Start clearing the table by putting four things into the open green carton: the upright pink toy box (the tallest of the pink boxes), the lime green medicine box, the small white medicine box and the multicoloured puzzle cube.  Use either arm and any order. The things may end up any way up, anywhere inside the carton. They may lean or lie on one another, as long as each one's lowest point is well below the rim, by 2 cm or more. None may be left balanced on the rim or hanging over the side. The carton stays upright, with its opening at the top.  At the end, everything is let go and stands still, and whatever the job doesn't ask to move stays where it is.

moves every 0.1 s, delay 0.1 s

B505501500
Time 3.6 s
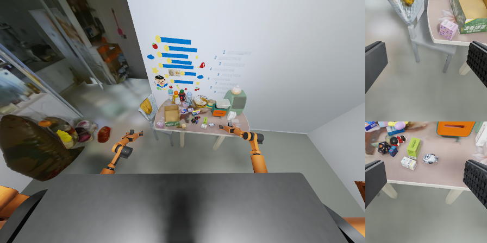C551 R593692394497568573600503502071e602647256 L397697379499565576600501501073e395649239 E500552

R505500500 L496500501 B510503503
R505500501 L496499501 B514504506
R503500500 L498499501 B518505507
R503500500 B519506507
R503501500 B519506508
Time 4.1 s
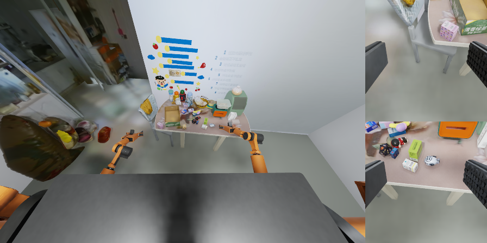C551 R592692392498568573600503500071e599646253 L396697380500565576600501499073e392649239 E500552

B519506508
B519506508
B520506509
B520506509
B520506509
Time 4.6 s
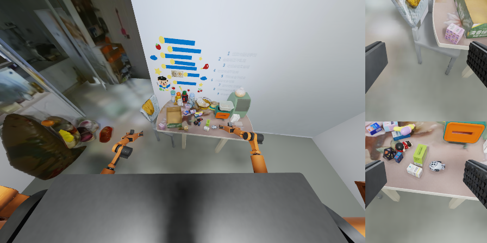C551 R596690393497568573600503502071e605645255 L400696379499565576600501501073e398647238 E500552

B520506509
B519506508
B519506508
B519506508
B519506508
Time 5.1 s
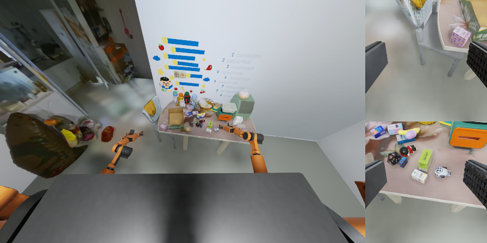C551 R594692392498568573600503500071e601646253 L398697380500565576600501499073e394649239 E500552

B519506509
B520506509
B520506509
B520506509
B520506508
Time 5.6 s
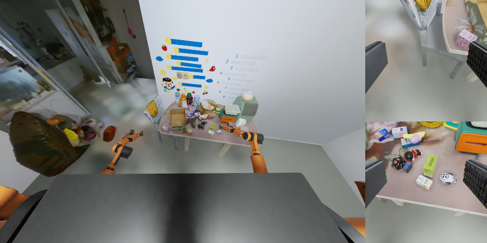C552 R593695393497568573600503502071e602649254 L397700378499565576600501501073e395652238 E500552

B519506508
B519506508
B519506508
B519506509
B519506509
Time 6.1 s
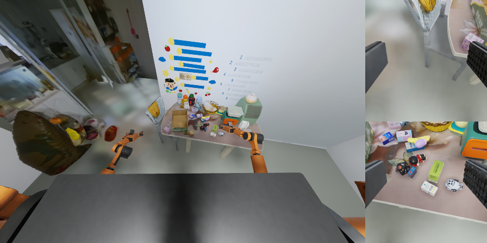C552 R594693393497568573600503502071e603648255 L398699378499565576600501501073e397650238 E500552

B520506509
B520506509
B520506508
B520506508
B519506508
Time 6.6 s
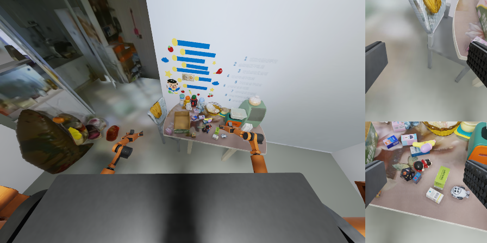C552 R592694390498568573600503500071e599648251 L396699379500565576600501499073e392651239 E500552

B519506508
B519506509
B519506509
B520506509
B520506509
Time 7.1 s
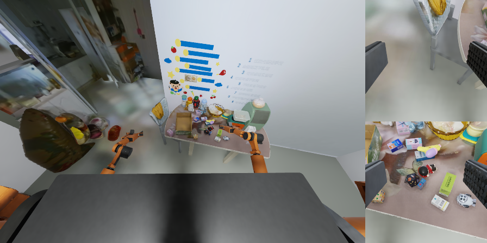C552 R591694391497568573600503502071e600648253 L395699377499565576600501501073e393651237 E500552

B520506508
B520506508
B519506508
B519506508
B519506509
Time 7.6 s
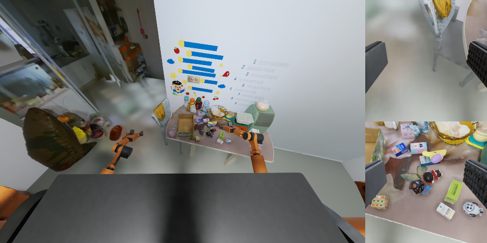C551 R593692391496568573600503502071e603647252 L398698375499565576600501501073e396649234 E500552

B519506509
B520506509
B520505509
B520505508
B520505508
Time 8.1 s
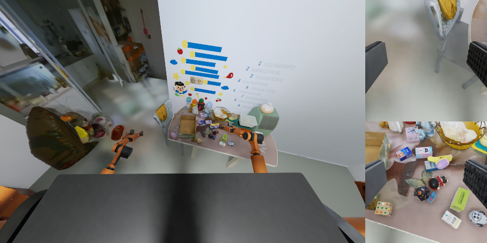C552 R594691393496568573600503502071e604646255 L398697378499565576600501501073e397648237 E500552

B519506508
B519506508
B519506509
B519506509
B520506509
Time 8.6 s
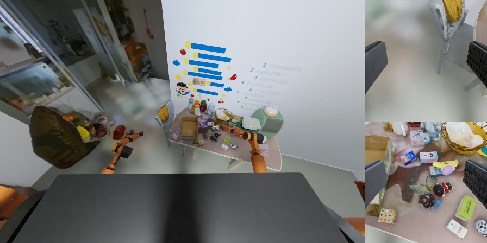C552 R595694392497568573600503502071e604649254 L399699378499565576600501501073e397651237 E500552

B520506509
B520506508
B520506508
B519506508
B519506508
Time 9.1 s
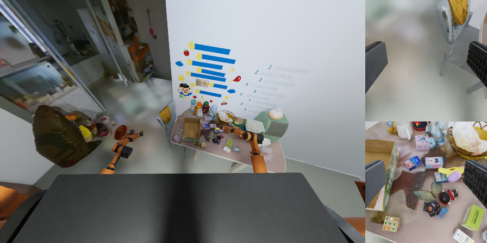C552 R592692391497568573600503502071e601646252 L396697376499565576600501501073e394648236 E500552

B519506509
B520505509
B520505509
B520505509
B520506508
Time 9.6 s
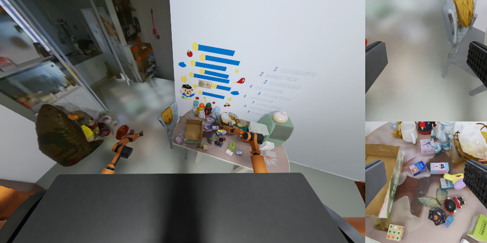C552 R592693391497568573600503502071e601648253 L396699377499565576600501500073e394650236 E500552

B519506508
B519506508
B519506508
B520506509
B520506509
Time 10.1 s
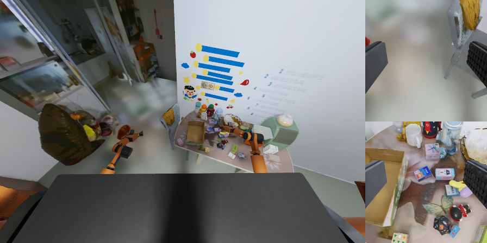C552 R596694389497568573600503501071e605649251 L400699375499565576600501500073e398651235 E500552

B520506509
B520505509
B519505508
B519505508
B519506508
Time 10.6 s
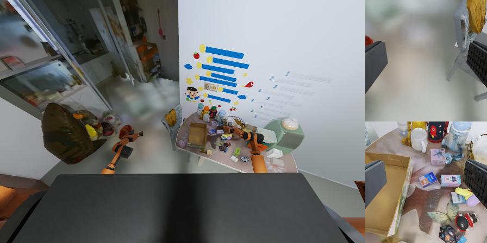C552 R595690392497568573600503502071e604645253 L399696377499565576600501501073e397647237 E500552

B520506508
B520506509
B520506509
B520506509
B520505509
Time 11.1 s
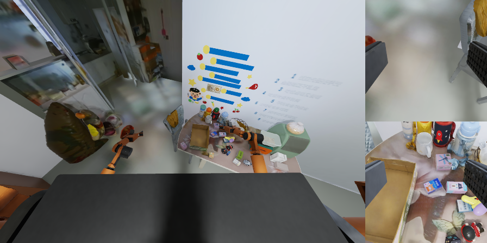C553 R596697387496568573600503502071e607651249 L401702371498565576600501501073e400653231 E500552

B520505508
B519505508
B519506508
B519506509
B519506509
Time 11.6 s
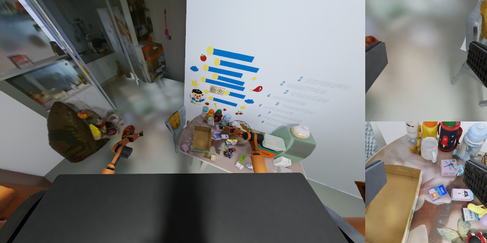C552 R594697389497568573600503502071e603651251 L398702375499565576600501500073e396653234 E500552

B520506509
B520505508
B520505508
B520505508
B520506508
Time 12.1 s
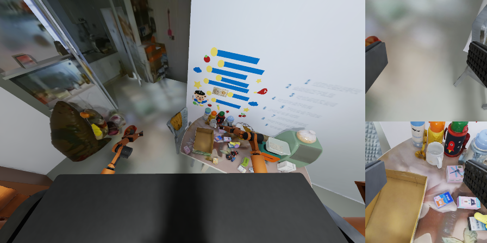C552 R594694397496568573600503502071e604649259 L398700382499565576600501501073e397651241 E500552

B520506509
B520506509
B519506509
B519505509
B519505508
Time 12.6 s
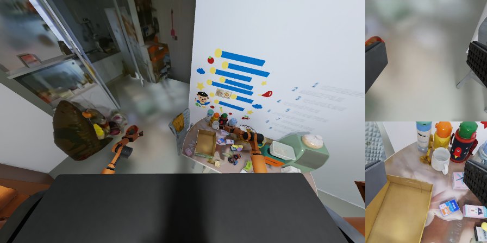C552 R590691392496568573600503503071e600646254 L394697376498565576600501502073e394648235 E500552

B519505508
B520506508
B520506508
B520506509
B520505509
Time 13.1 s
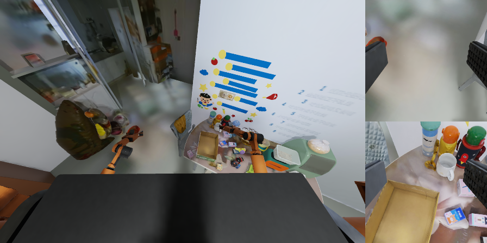C551 R595693392496568573600503503071e606647253 L400698375498565576600501502073e400649234 E500552

B520505509
B520505508
B520506508
B519506508
B519506509
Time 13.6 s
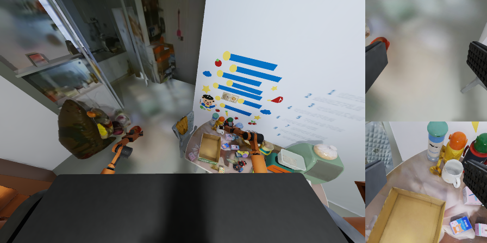C552 R595693392497568573600503501071e604648254 L400698379499565576600501500073e397650238 E500552

B519505509
B520505509
B520505508
B520505508
B520506508
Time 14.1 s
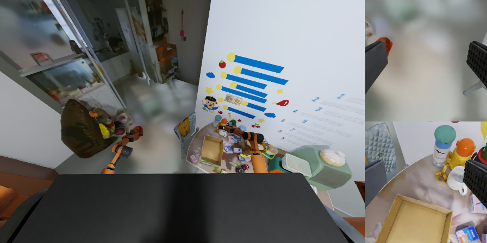C551 R591690391497568573600503501071e600645252 L395696377499565576600501500073e393647236 E500552

B515504506
B510503504
B505501502
hold
hold
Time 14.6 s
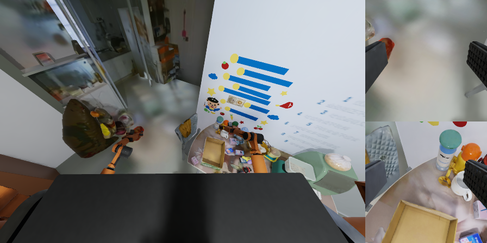C552 R589694393497568573600503502071e598649255 L393700378499565576600501501073e391651237 E500552

hold
R496505500499500500500e498500502
R486519498496499501500e493500505
R473536494491497501500e487500510
R459550489488495501500e481499515
R447560482485494501500e475498517
R437565474483492500500e471496520
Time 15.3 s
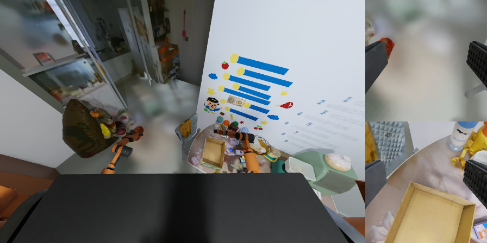C552 R576713388493579561600505505071e592648259 L393700378499565576600501501073e391651237 E500552

R432565467482490499500e469494522
R431562458481488498500e467492523
R434555451481487496500e466490523
R440549446482487495500e466489521
R450541445483486494500e468488519
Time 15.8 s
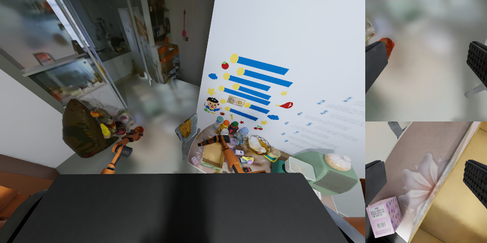C552 R541748364488595528597505524071e575645270 L393700378499565576600501501073e391651237 E500552

R461531448485487493500e471487518
R472522453488488493500e475488514
R482516461490490494500e480490510
R489510472493493495500e484492508
R495504485497496497500e491496504
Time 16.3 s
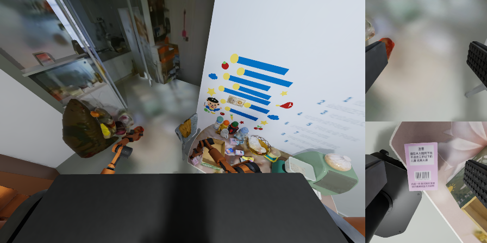C552 R526762338497600502590502544071e562639277 L393700378499565576600501501073e391651237 E500552

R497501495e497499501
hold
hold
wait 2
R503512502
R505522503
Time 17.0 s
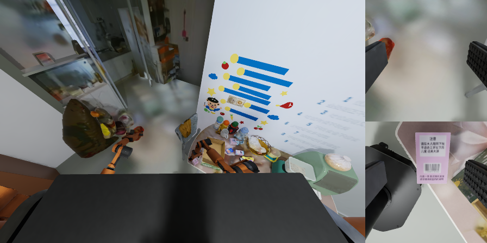C552 R524763335499600500589501546071e559638278 L393700378499565576600501501073e391651237 E500552

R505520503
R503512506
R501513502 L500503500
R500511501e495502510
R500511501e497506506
